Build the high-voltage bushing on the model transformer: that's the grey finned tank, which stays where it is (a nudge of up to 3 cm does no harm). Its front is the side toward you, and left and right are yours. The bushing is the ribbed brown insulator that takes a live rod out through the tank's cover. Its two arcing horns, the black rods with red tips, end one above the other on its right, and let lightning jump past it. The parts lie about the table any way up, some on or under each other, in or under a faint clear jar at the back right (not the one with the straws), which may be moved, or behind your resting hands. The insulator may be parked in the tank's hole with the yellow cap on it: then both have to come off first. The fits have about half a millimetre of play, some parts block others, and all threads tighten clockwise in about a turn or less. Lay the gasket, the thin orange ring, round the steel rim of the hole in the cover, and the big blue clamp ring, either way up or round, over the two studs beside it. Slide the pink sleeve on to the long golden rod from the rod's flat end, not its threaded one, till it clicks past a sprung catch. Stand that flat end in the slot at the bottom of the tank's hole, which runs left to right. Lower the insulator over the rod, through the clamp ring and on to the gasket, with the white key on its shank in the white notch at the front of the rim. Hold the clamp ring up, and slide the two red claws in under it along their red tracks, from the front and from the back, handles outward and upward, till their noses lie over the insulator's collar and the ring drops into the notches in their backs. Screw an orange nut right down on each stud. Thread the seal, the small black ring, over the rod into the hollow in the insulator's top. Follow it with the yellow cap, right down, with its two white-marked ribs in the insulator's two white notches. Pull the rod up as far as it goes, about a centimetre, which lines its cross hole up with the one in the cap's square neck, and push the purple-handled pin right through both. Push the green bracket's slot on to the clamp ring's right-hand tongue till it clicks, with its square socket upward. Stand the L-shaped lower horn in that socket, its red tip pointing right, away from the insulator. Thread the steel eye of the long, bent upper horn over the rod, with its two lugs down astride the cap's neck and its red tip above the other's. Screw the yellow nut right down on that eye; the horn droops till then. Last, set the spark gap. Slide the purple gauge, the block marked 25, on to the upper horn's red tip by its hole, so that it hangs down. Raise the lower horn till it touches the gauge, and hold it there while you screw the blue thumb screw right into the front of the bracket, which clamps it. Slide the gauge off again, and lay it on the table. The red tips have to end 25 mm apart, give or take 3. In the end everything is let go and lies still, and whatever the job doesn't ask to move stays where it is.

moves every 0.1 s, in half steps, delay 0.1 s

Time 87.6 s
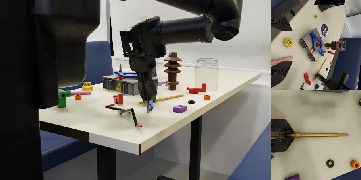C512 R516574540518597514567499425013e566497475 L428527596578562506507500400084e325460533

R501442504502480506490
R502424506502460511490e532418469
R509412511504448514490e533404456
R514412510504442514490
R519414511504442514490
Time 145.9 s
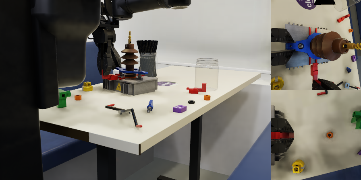C512 R471554579498600498433500574016e538476522 L480553620538582457426500433020e394494594

hold
R502500503
R503500505
hold
R502500503
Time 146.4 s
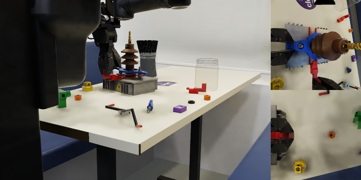C512 R472554580498600498433500574016e538476522 L480553620538582457426500433020e394494594

R505500504
R504500502
R504500502
R506500506
R505500504
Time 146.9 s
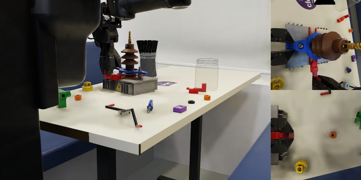C512 R474554581498600498433500574016e538476522 L480553620538582457426500433020e394494594

R504500507
R507500507
R506500508
R503500505
R504500507
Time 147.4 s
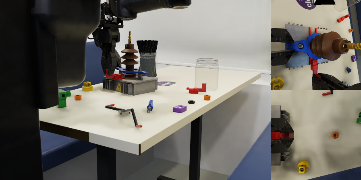C512 R475554583498600498433500574016e538476522 L480553620538582457426500433020e394494594

R503500505
R503500505
R504500507
R503500505
R503500505
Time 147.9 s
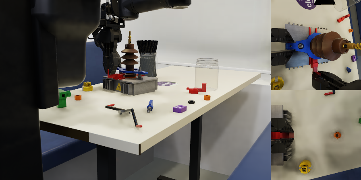C512 R477554584498600498433500574016e538476522 L480553620538582457426500433020e394494594

R504500507
R503500505
R503500505
R504500507
R504500507
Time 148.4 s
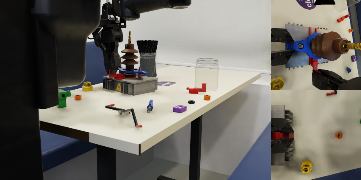C512 R478554585498600498432500574016e538476522 L480553620538582457426500433020e394494594

R507502510
R500500500
R500500500500500500490
hold
hold
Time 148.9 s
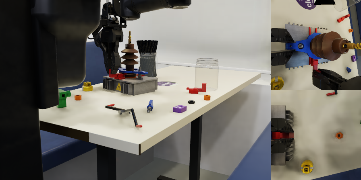C512 R478554585498600498432500574016e538476522 L480553620538582457426500433020e394494594

hold
hold
R500500500
R502500503
R506500506
R506500506
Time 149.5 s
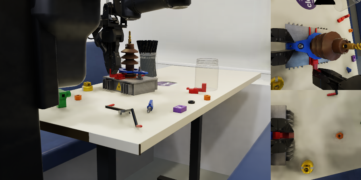C512 R479554586498600497432501573016e538476522 L480553620538582457426500433020e394494594

R506500506
R506500506
R502500503
hold
hold
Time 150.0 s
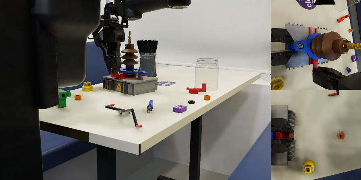C512 R480554586498600497432501573016e538476522 L480553620538582457426500433020e394494594

hold
R501500502500500500514
R501500502500500500510
R501500502500500500508
hold
hold
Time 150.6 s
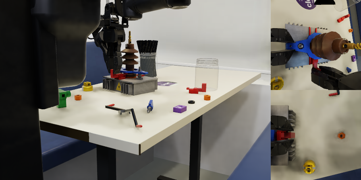C512 R480554587498600497432501573024e538475522 L480553620538582457426500433020e394494594

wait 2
R500486500
R500470500
R513450494504512507500
R524440486509524513500
R545450474513540520505
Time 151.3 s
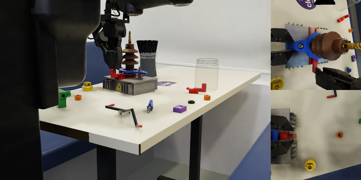C512 R481547586495600498436498577024e542474518 L480553620538582457426500433020e394494594

R551462465517550525505
R558472457515554526507
R555474453516552528505
R556476455518554527507
R556476455515554526505
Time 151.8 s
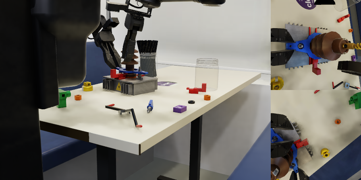C512 R493539579478596517474478594031e561475498 L480553620538582457426500433020e394494594

R556478458515552526506
R561478461518554527500e527544383
R565488464516554528506e517548382
R565496468516554528505
R574506477515554526506
